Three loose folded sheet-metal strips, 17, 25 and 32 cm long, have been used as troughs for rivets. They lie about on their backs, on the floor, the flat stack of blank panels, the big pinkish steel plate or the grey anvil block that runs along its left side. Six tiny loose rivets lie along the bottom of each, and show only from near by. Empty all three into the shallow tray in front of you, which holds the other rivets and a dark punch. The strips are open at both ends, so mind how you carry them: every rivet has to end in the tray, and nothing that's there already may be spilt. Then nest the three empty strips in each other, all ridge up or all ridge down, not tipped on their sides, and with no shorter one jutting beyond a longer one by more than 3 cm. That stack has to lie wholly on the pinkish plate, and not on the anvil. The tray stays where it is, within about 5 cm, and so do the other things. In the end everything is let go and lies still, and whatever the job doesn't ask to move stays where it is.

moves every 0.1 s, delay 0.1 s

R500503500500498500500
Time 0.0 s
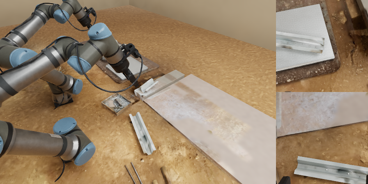C540 R497622413541588522547500412087 L429618550543587523545501411087

R501506500500497500500
R503522500500488500500
R506536499499481501500
R508556499499470501500
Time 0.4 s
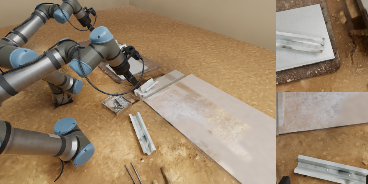C540 R498629413538588527558500419087 L429618550543587523545501411087

R509565499498465502500
R510572498498461501500
R510572498498461501500
R510573498498461501500
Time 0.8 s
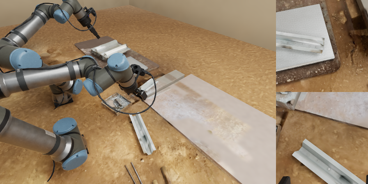C540 R501654413520590539589500454087 L429618550543587523545501411087

R510573498498461501500
R510572498498462500500
R510572497498462500500
R508562498498467500500
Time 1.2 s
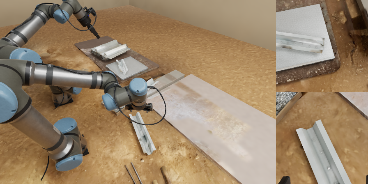C540 R505681412499591541600500502087 L429618550543587523545501411087

R507552498499472500500
R505531499500483499500
R504518499500490499500
R502504500
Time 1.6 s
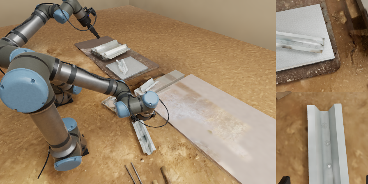C540 R507695412489591539596500528087 L429618550543587523545501411087

R501502500
hold
hold
R501501500498500500500
R501503500496500499500
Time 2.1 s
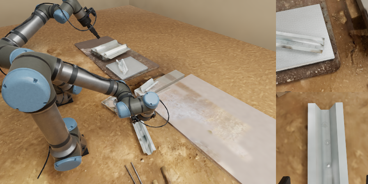C540 R507696412488592538596500530087 L429618550543587523545501411087

R501512499489500497500
R501519498482500494500
R502530498477500492500
R502537498475500492500
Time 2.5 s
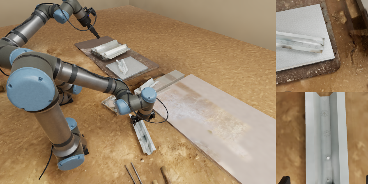C540 R507702411494598519596500530087 L429618550543587523545501411087

R502543499481500494500
R501543499487500496500
R500536499495500498500
R499528499
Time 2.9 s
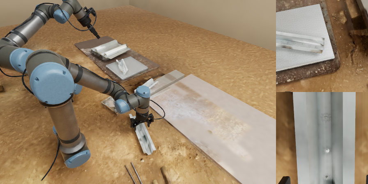C540 R508717411500600500595500530087 L429618550543587523545501411087

R499516500
R499509500
R500503500
R500502499
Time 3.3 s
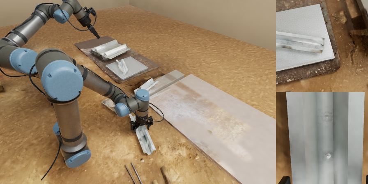C540 R508721411500600500595500530087 L429618550543587523545501411087

hold
hold
hold
R500500500500500500460
R499500500500500500460
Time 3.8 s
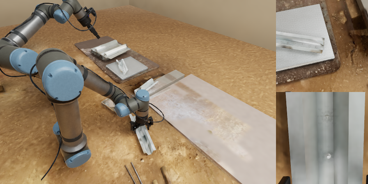C540 R508721411500600500595500530087 L429618550543587523545501411087

R499500500500500500460
R500500500500500500460
R500493500500500500460
R500487500500500500460
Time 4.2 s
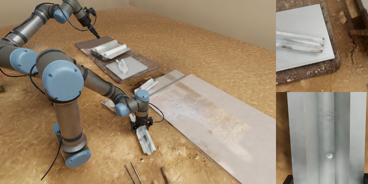C540 R508721411500600500595500530078 L429618550543587523545501411087

R498473504500498500490
R496464508500496500490
R488468524499486500490
R481481538499479499490
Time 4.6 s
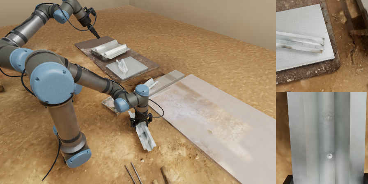C540 R506710413500600500594500535078 L429618550543587523545501411087

R471488553492471495490
R467486557487469491490
R468482551482473486490
R474481540483480484490
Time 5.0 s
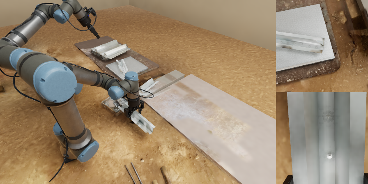C540 R495705433511598487574500567078 L429618550543587523545501411087

R484485522488491487490
R492489512493496492490
R498495503497500497490
R499497502
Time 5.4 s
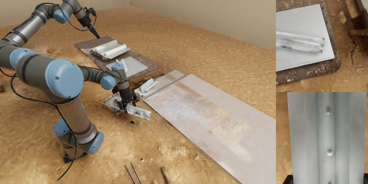C540 R491701439525594476568500573078 L429618550543587523545501411087

hold
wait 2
R500497502499500499490
R499494502498500497490
R497491503496500495490
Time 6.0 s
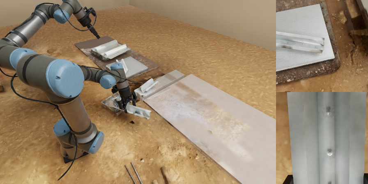C540 R491700439526593475568501573078 L429618550543587523545501411087

R496490504495500494490
R497491504496500495490
R498493503497500496490
R498494502497500497490
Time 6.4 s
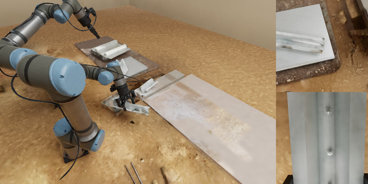C540 R489697440532590470568500573078 L429618550543587523545501411087

R497494503497500496490
R497495503497500496490
R497495503497500496490
R497495503497500497490
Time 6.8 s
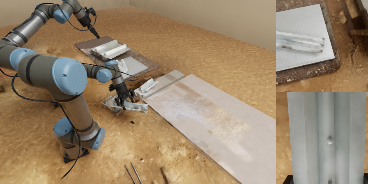C540 R488695441536587466568500573078 L429618550543587523545501411087

R497494503497500497490
R497494503497500496490
R497494504496500496490
R494490507494500493490
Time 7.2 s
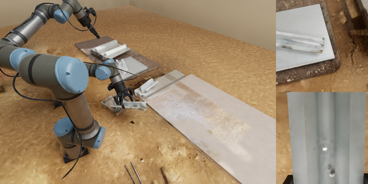C540 R487693442540584463568500573078 L429618550543587523545501411087

R491486509491500490490
R491488508492500491490
R494492506494500494490
R498497503498500498490
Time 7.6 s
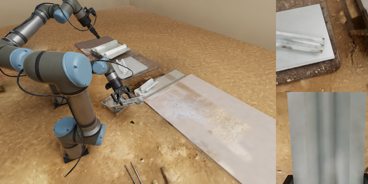C540 R484689445548575455568500573078 L429618550543587523545501411087

R499498502
hold
hold
hold
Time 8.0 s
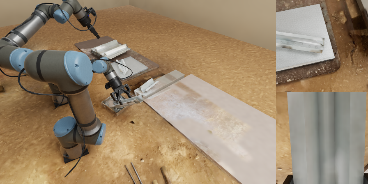C540 R484689446549575455568500573078 L429618550543587523545501411087

hold
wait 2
R502497498501500502490
R504494496503500503490
R511502490510500511490
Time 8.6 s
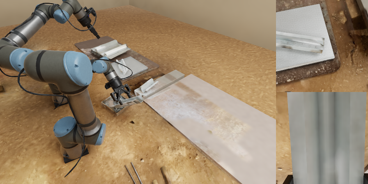C540 R485688445547576456568501573078 L429618550543587523545501411087

R516512486517500517490
R521528484521500523490
R522535486522500524490
R532542494522501524490
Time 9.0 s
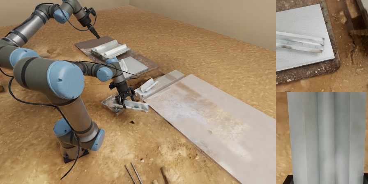C540 R491696440525594476568500573078 L429618550543587523545501411087

R541542500522502524490
R555533511516504517490
R563522517511504512490
R569510522505505505490
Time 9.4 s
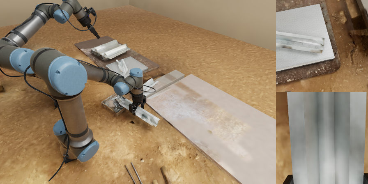C540 R509708442502600498571500571078 L429618550543587523545501411087

R569505522502505502490
R568501523500505500490
R569501523500505500490
R568503522500505500490
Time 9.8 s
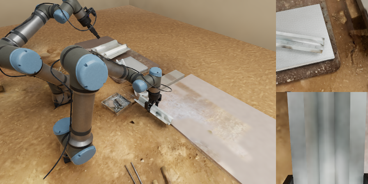C540 R535709450500600500575500566078 L429618550543587523545501411087

R567504522500505500490
R556513518500504500490
R547519515500503500490
R528520509
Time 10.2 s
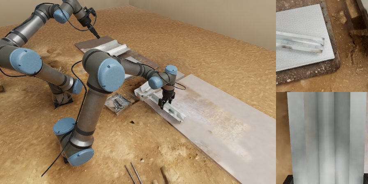C540 R557713457500600500579500562078 L429618550543587523545501411087

R516513505
R504508501
R503505501
R502502500
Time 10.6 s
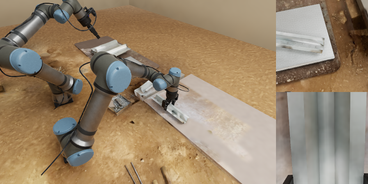C540 R560716459500600500579500562078 L429618550543587523545501411087

R501501500
hold
hold
R501500500500501500514 L501502502500501500500
R501500500500501500509 L502504503500503500500
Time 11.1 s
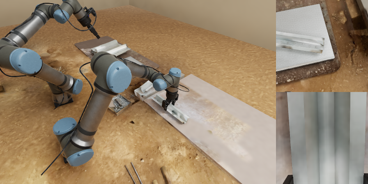C540 R560716459500600500579500561078 L429618550543587522544501410087

R501496500500501500509 L508516511499511502500
R500491500500500500507 L512526519498518503500
R499474499 L519540530498527505500
R499458499 L522547534499532506500
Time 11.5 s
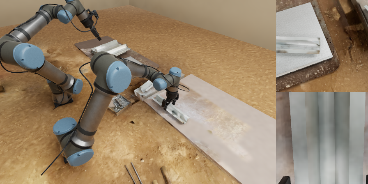C540 R561713458500600500579500561087 L433626556544589512526501403087

R494450491 L526553538499536507500
R488452484 L526552539500537507500
R478452470 L526552540501537507500
R471451463 L525553539502537507500
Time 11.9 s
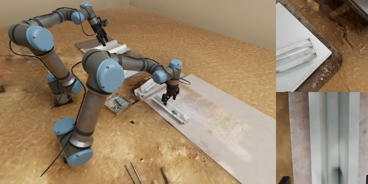C540 R557696453500600500579500561087 L443645570537593493479501402087

R466448455 L526553540502536507500
R465446454 L526553540503536506500
R465445452 L526553540504537506500
R465446453 L525553540504537505500
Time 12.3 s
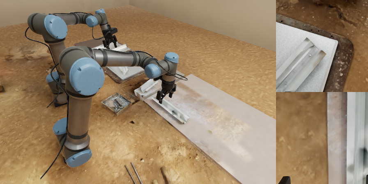C540 R544676437500600500579500561087 L452665585523596482437500423087

R465446453 L525552540505537505500
R464446453 L525552540505536504500
R464446453 L521544533505530503500
R464447453 L518537528504525502500
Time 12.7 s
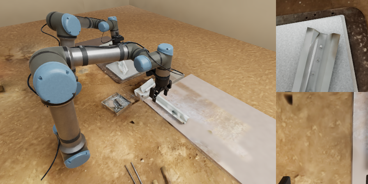C540 R531657420500600500579500561087 L461684599509598481409500458087

R464447453 L510522517503515501500
R465446453 L506513510502509501500
R465446453 L502503504
R465447454 L502502502
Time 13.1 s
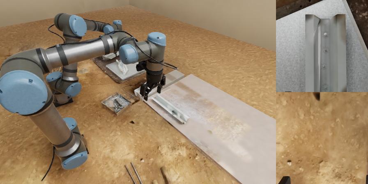C540 R517637403500600500579500561087 L464690603505598483404500472087

R470454460
R474461467
R485476480
R491486488
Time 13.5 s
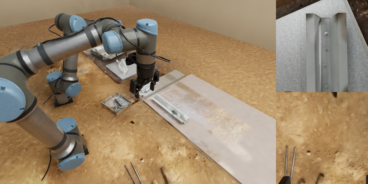C540 R507622390500600500579499561087 L464690603505598483404500472087

R497495496
R498498498
hold
hold
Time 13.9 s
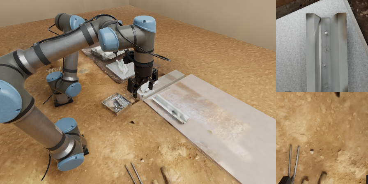C540 R507621389500600500579500561087 L464690603505598483404500472087

hold
L500502500501500500500
L500504500502500501500
L500517501507500502500
L500527502511500503500
L500541502512500503500
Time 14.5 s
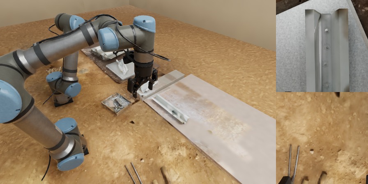C540 R507621389500600500579499561087 L464696604503599490404500472087

L500546502511500503500
L500546501506500502500
L500539500503500501500
L500524500
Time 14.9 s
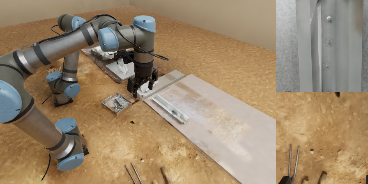C540 R507621389500600500579499561087 L465711604500600500404500472087

L500514499
L500504500
hold
hold
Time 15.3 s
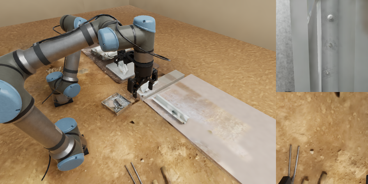C540 R507621389500600500579499561087 L465715604500600500404500472087

hold
L500500500500500500460
L500499500500500500460
L500499500500500500460
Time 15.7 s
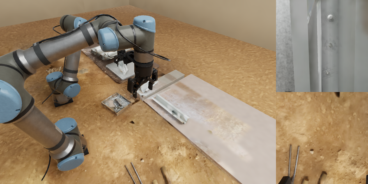C540 R507621389500600500579499561087 L465715604500600500404500472078

L500499500500500500460
L500493500500500500460
L500487500500500500460
L499484498
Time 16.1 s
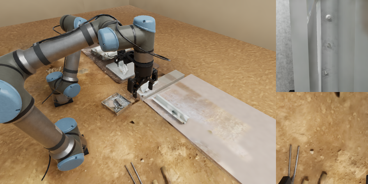C540 R507621389500600500579499561087 L464713604500600500404500472078

L498486495
L492492479500497500490
L487496465500494500490
L481498446500491500490
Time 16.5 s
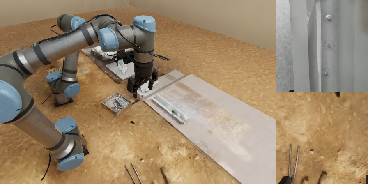C540 R507621389500600500579499561087 L462710597500600500405500469078

L477498438501491500490
L474499430500490500490
L474498431500490500490
L474498430500489500490
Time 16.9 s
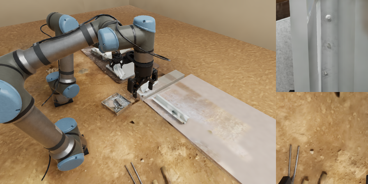C540 R507621389500600500579499561087 L452710573499600499410499457078

L475499430501489500490
L474499430501489500490
L474499430500490499490
L474499430500490499490
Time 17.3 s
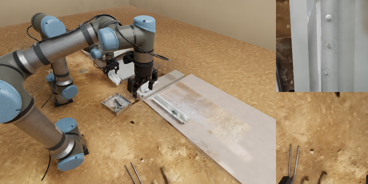C540 R507621389500600500579499561087 L442710548499600500416499445078

L474499430500490499490
L474498430501489501490
L474497430502489502490
L477495431507490507490
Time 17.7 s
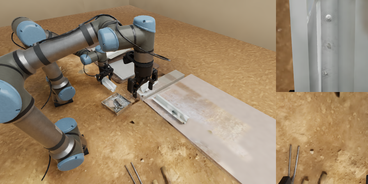C540 R507621389500600500579499561087 L432709522499600501425499434078

L479493434512491511490
L486490448516493515490
L494488462517495516490
L500490480512498513490
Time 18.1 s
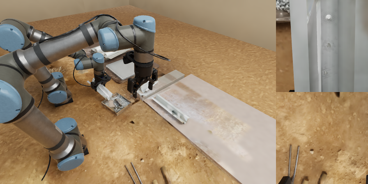C540 R507621389500600500579499561087 L426706502481597517432500427078

L501493490507499508490
L501496498502500503490
L501498499
hold
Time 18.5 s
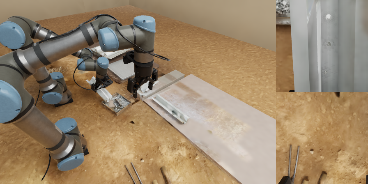C540 R507621389500600500579499561087 L426704499474594523432499427078

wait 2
L501498499502500501490
L502496499503500503490
L503493498505500505490
L503492497505500506490
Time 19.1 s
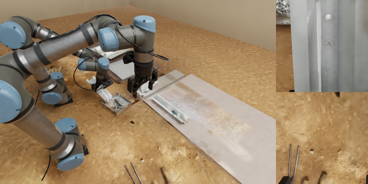C540 R507621389500600500579499561087 L427703499471592526432500427078

L503493497505500505490
L503495497504500504490
L503495498504500504490
L503495497504500504490
